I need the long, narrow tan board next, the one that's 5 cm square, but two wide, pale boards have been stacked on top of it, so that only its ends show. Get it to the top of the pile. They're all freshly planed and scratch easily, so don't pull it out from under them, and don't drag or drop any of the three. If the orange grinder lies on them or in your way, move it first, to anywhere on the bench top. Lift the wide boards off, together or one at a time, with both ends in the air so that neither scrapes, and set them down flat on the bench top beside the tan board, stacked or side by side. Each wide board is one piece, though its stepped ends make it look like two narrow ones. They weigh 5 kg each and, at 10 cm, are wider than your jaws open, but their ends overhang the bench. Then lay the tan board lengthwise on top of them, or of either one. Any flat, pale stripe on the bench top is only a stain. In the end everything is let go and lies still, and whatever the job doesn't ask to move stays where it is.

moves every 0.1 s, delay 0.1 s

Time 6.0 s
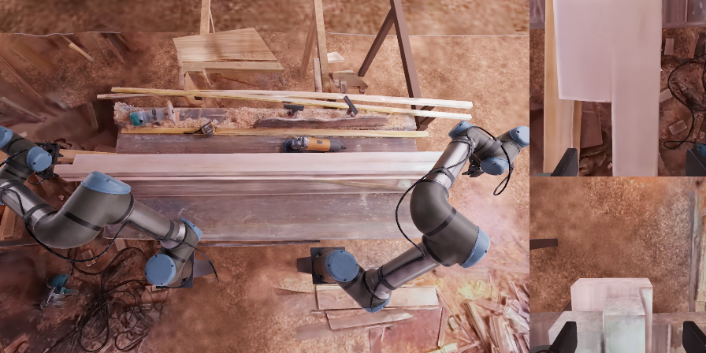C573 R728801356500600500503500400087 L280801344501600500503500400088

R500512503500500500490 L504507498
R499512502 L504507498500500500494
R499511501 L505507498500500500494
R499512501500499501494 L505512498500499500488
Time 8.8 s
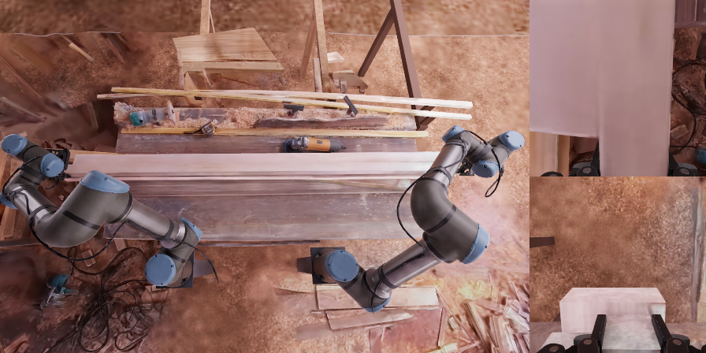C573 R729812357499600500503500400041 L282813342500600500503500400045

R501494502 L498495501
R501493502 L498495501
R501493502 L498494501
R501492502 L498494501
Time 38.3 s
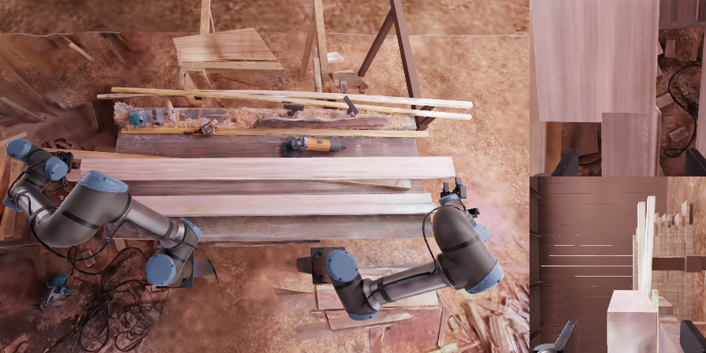C573 R730820347510499600501600501084 L283818341501600500504500400087

R505501497 L500494500
R505502497 L499495500
R504502498 L500495500
R504502498 L500496500
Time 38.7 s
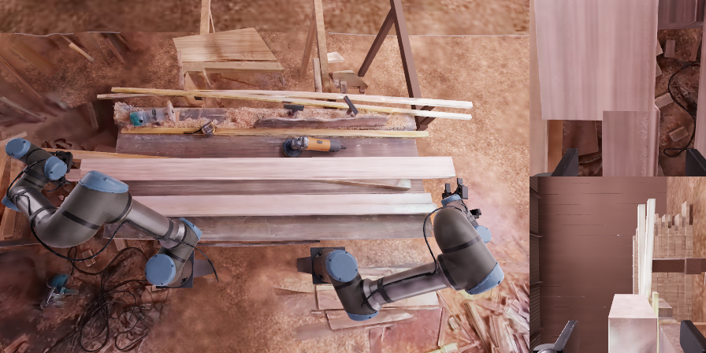C573 R732820347510499600501600501084 L283817341501600500504500400087

R503501498 L500496500
R503501498 L500496500
R503501498 L500496500
R503502498 L500496500
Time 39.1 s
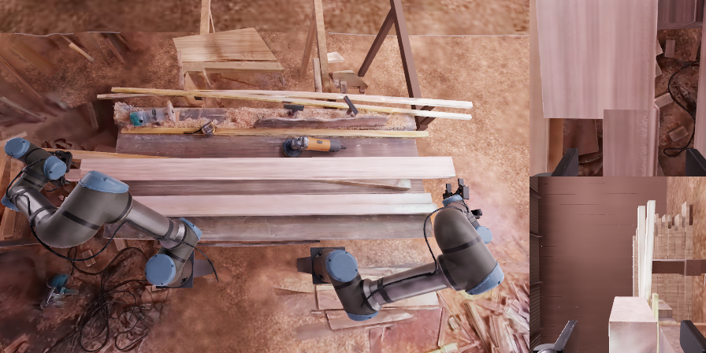C573 R733820346510499600501600501084 L283816341501600500504500400087

R503502498499500501500 L500496500
R503502498 L500496500
R504501498 L500496500
R504502498 L500496500
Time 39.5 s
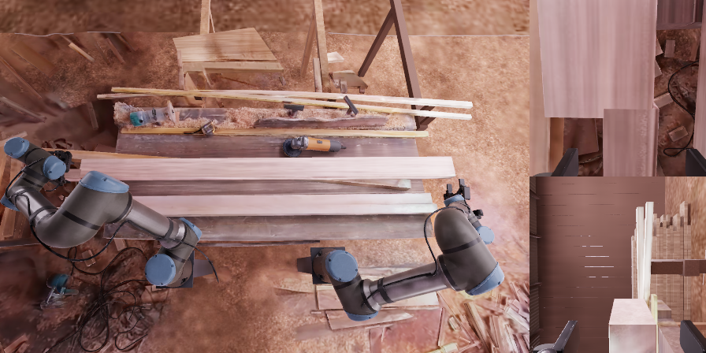C573 R734820346510500600500600500084 L283816341501600500504500400087

R503501498 L500496500
R503502498 L500497500
R502501499 L500497500
R502501499
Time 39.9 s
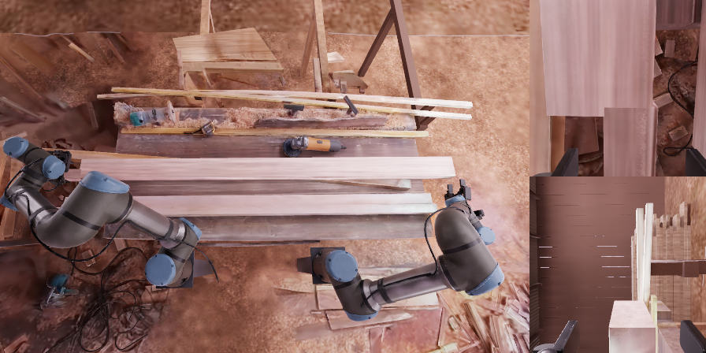C573 R735820345510500600500600500084 L283815341501600500504500400087

hold
hold
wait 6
R494501501500500500493 L500504500500500500493
R488501502500500500493 L500508500500500500493
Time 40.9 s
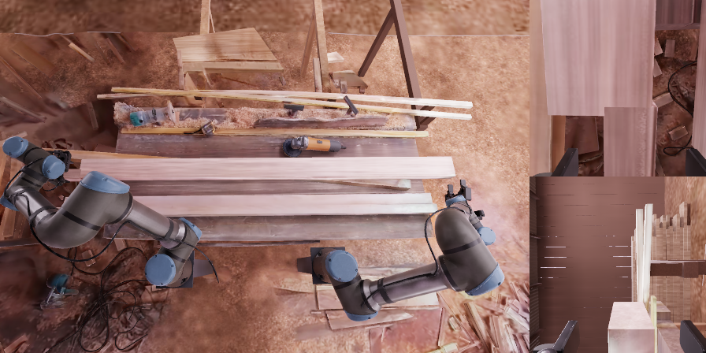C573 R735820345510500600500600500084 L283814341501600500504500400087

R483501503500500500493 L500511500500500500493
R484499504 L501513500
R488500503 L501510500
R494499508 L501509499
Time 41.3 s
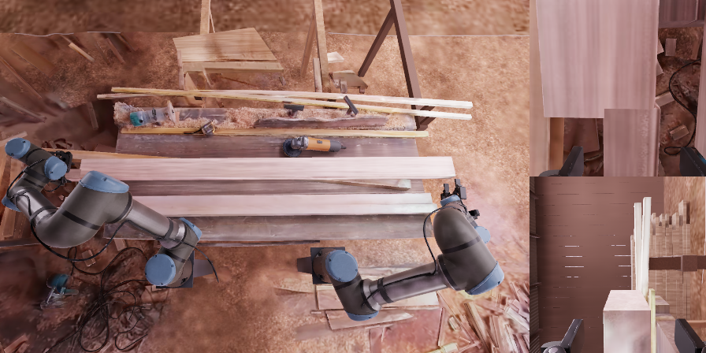C573 R730821346510500600499600500077 L283817341500600501504501400080

R498499513 L500508499
R498498518 L500510499
R498500517 L500510499
R498500514 L501509499
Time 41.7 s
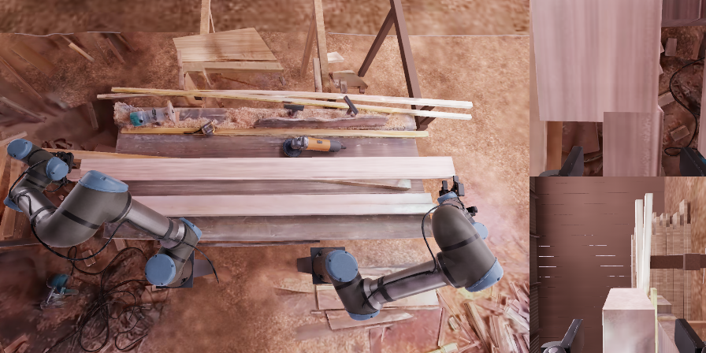C573 R729821350510500600500600500077 L283819341500600501504501400080

R500500513500500500495 L501511499499501500494
R500500513500500500495 L501513499499500500494
R501500513500500500495 L501515499500500500495
R500500509 L500511500
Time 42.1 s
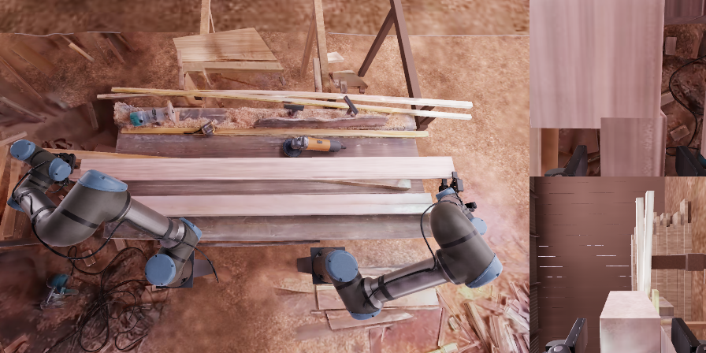C573 R729821355510500600500600500073 L283822341500600500503500400074

R500500508 L500511500
R500500508 L500510499
R500500506 L500508499
R500500502500500500460 L501505499499500499460
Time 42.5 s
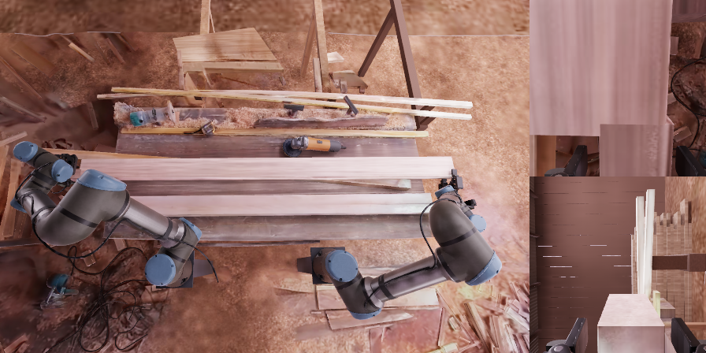C573 R729821358510500600500600500072 L283825341499600501503501400075

R499500499500500500460 L500502499499500499460
R499500499500500500460 L500501499499500499460
R499500499500500500460 L500501499500500500460
R500499500500500500460 L500501500500500500460
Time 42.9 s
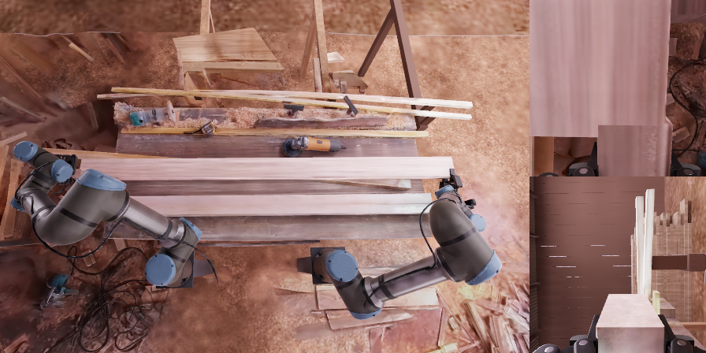C573 R729821358510500600499600500046 L283825341500600500503500400049

R500498500500500500460 L500501500500500500460
R501497500500500500460 L500500500500500499460
R501497500
R501496501 L499499500
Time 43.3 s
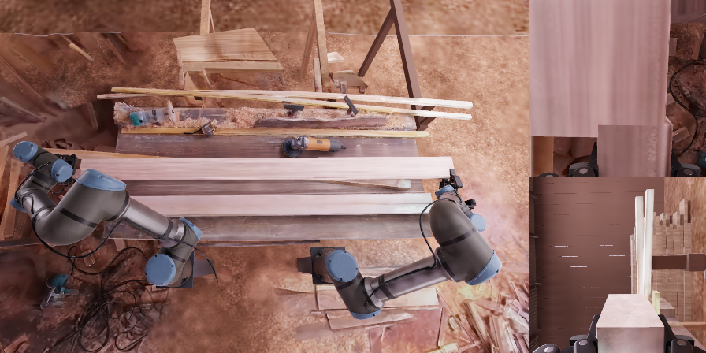C573 R729821358510501600499600500047 L283825341500600500503500400049

R501495501
R501494501 L498498501
R502493501 L498498501
R502492501 L498498501
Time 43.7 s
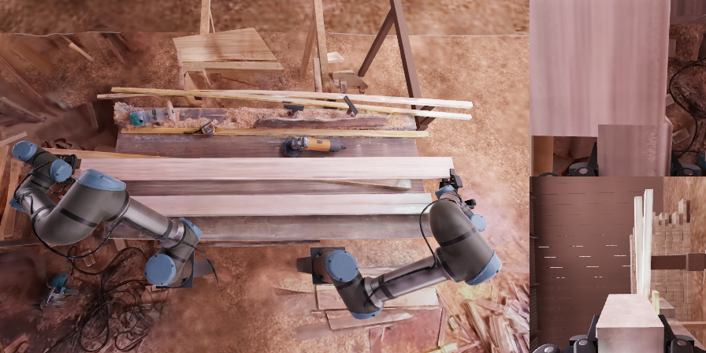C573 R729821358510501600499600499047 L283825341501600500503500400049

R502491502 L498498501
R502491501 L498497501
R502490502 L498497501
R502490502 L498496500
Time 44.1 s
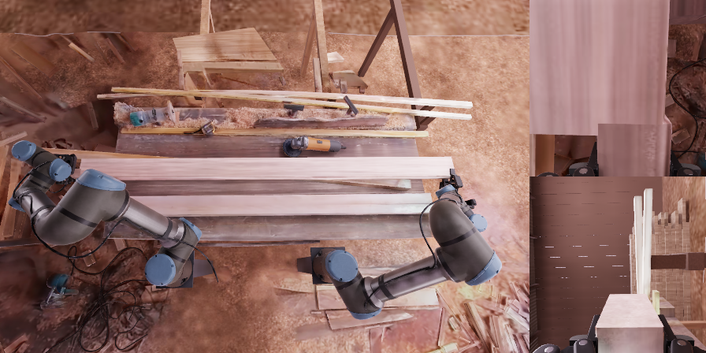C573 R729821358510501600498600499047 L283824341501600500503500400049

R502490502 L498496500
R502491502 L499496500
R502490502 L499495500
R502490502 L498495500
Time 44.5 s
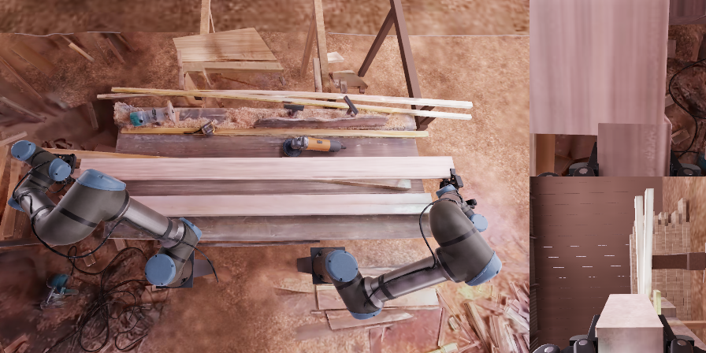C573 R729820358510501600498600499047 L283824341501600500503500400049

R502490502 L498494500
R502490502 L498494500
R502489501 L498493500
R502488501 L498492500
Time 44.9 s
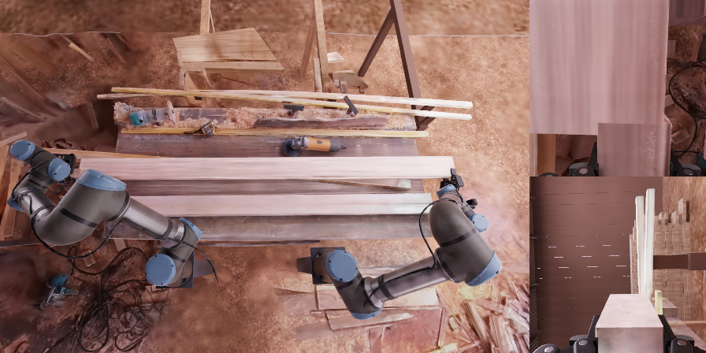C573 R729819358510501600498600499047 L283823341501600500503500400049

R502488502 L498492500
R502487502 L498491500
R502486502 L498490500
R502488501 L498491500
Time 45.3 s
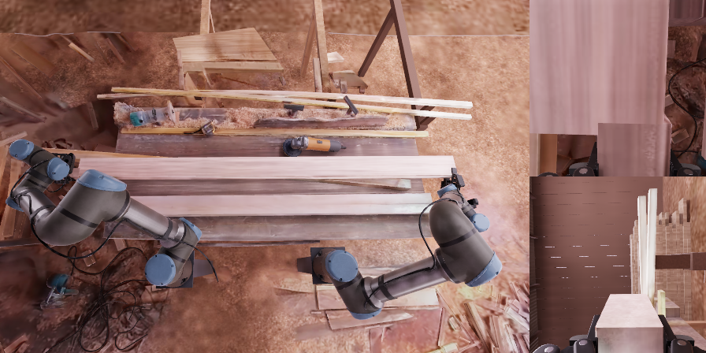C573 R729817358510501600498600499047 L283821341501600500503500400049

R502490501 L498494500
R502492502 L498496500
R502492502 L498496500
R502493502 L499497500
R502493501 L499497500
R502493501 L499498500
R502492502 L499498500
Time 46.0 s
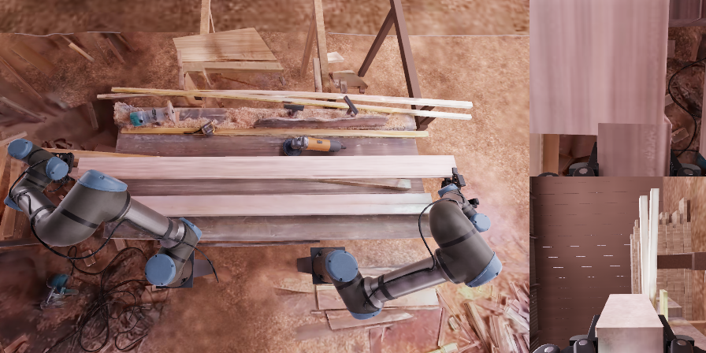C573 R729816358510501600498600499047 L283820341501600500503500400049

R502492502 L499498500
R502493499 L499498498
R502493497 L499499495
R503493492 L499499491
R503493490 L500499489
R503493488 L500498487
R503493488 L500498487
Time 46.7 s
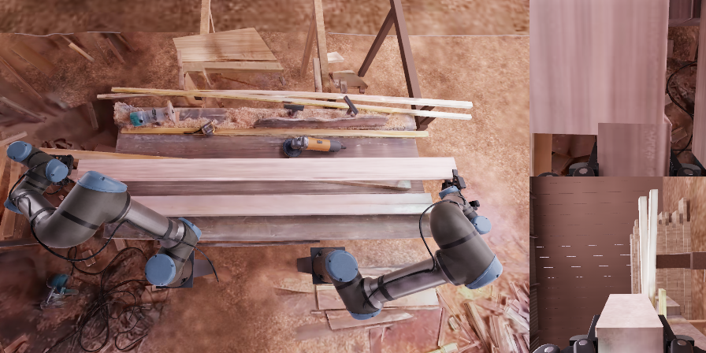C573 R729817355509501600498600499047 L283820338501600500503500400049

R503492488 L500498487
R503492488 L500499487
R503493488 L500499487
R503494488 L500499487
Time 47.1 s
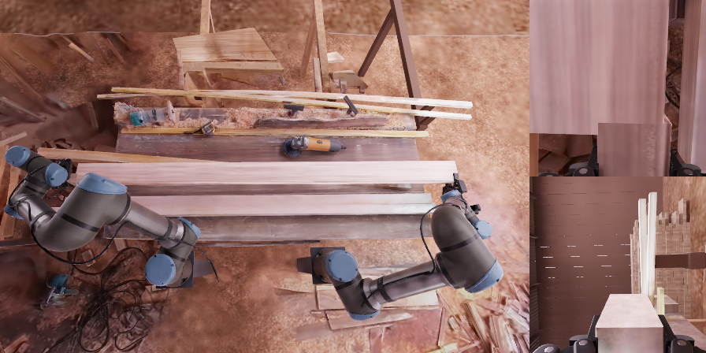C573 R729816350509501600498600499047 L283820333501600500503500400049

R503493488 L500499487
R503493488 L500499487
R503493488 L500499487
R503494488 L500499487
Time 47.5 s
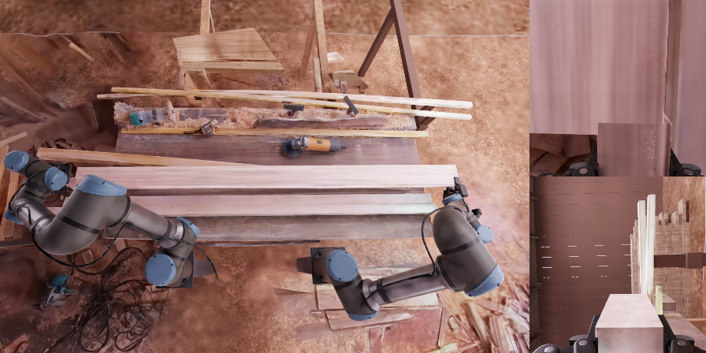C573 R729817345509501600498600499047 L283820329501600500503500400049

R503493488 L500499487
R504493488 L500499487
R504493488 L500499487
R503494488 L500499487
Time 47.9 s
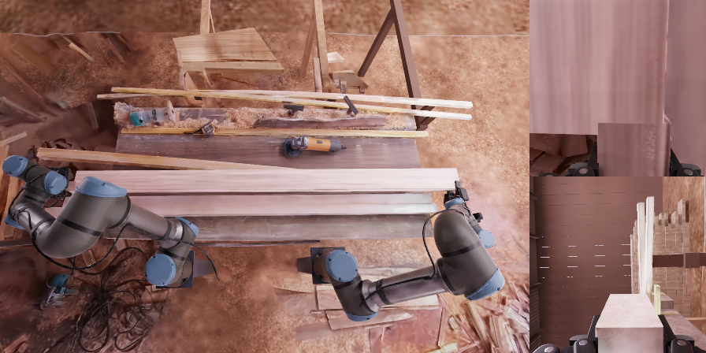C573 R729816341509501600498600499047 L283819324501600500503500400049

R503494487 L500499487
R503494487 L500499487
R503493488 L500499487
R503494488 L500499487
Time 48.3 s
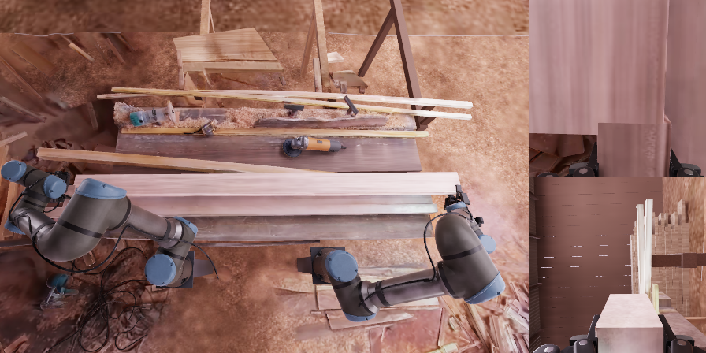C573 R730817336509501600498600499047 L283819319501600500503500400049

R503494488 L500499487
R503494487 L500499487
R503494488 L500499487
R504494488 L500499487
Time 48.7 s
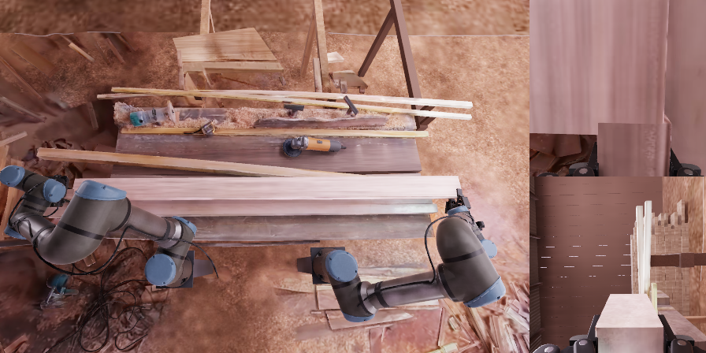C573 R730817331509501600498600499047 L283819315501600500503500400049

R504494488 L500499486
R503494488 L500499487
R503494488 L500499487
R503494488 L500499487
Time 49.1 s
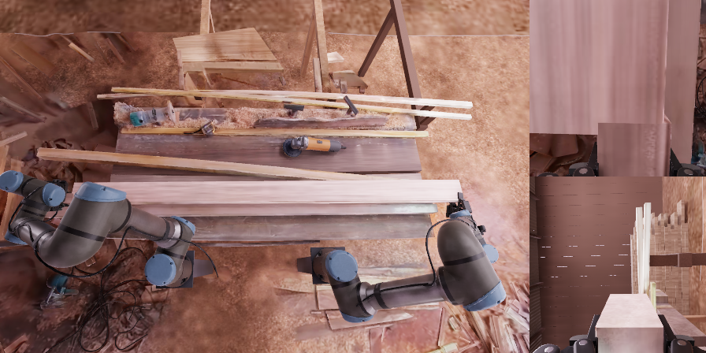C573 R730817327509501600498600499047 L284819310501600500503500400049

R503495487 L500500486
R503495487 L500500487
R504495486 L500499486
R504494486 L500499486
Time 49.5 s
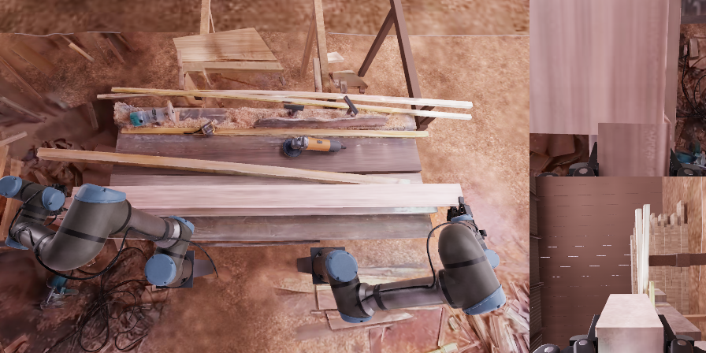C573 R730817322509501600498600499047 L284819305501600500503500400049

R503495486 L500499485
R503495488 L500500487
R503495493 L500499492
R503496494 L500500493
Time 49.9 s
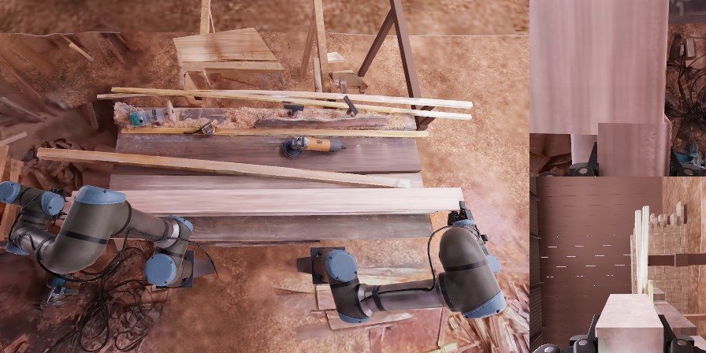C573 R730817317509501600498600499047 L284819300501600500503500400049

R503497494 L500501493
R503498491 L500502491
R503498492 L500502492
R503498493 L500501493
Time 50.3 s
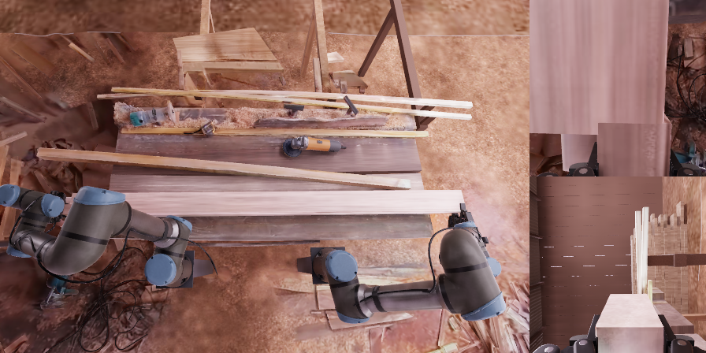C573 R730817315509501600498600500047 L284819298501600500503500400049

R503500496 L500502495
R503501497 L500503497
R503502498 L499504497
R503500498 L499505497
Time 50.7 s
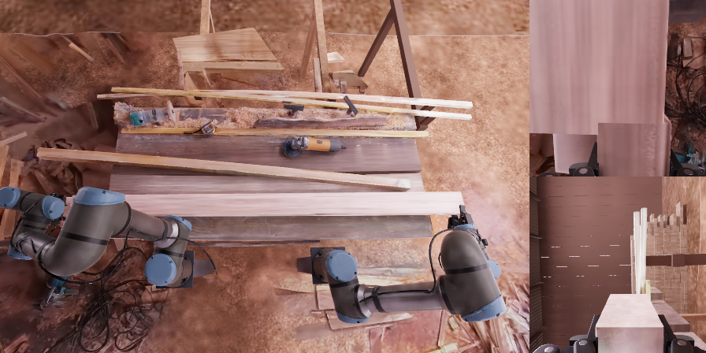C573 R730818313509501600498600500047 L284820296501600500503500400049

R503500498 L499505497
R503499498 L500505498
R503500499 L500504499
R503499500 L500504499
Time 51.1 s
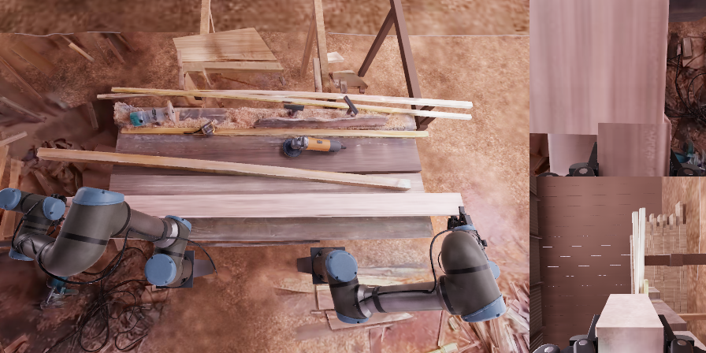C573 R730819312509501600498600500047 L284821295501600500503500400049

R503500500 L499505499
R503499499 L499505499
R503499499 L499505499
R503498499 L500503499
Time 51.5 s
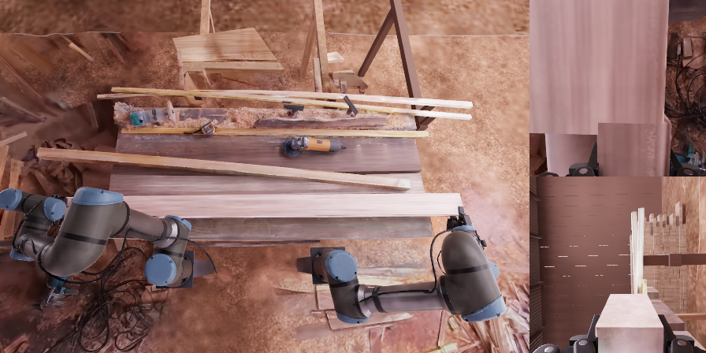C573 R730821312509501600498600500047 L284822295501600500503500400049

R503499500 L500504499
R502499500 L500504499
R502499500 L501504499
R502499500 L501504500
